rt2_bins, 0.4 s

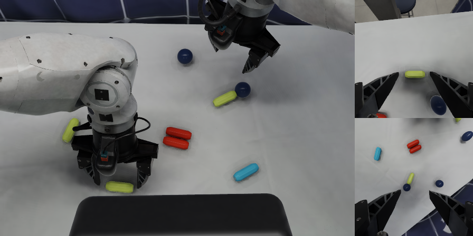R 517 -104 144, -2 8 -100, 65 76 5, 64. L 303 110 44, -34 4 -94, 10 99 0, 71. Camera -1 4 867, 47 0 -88, 1 -100 1

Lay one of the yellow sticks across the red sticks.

0 128 128 128 128 128 128 48 128 129 116 128 128 128 23
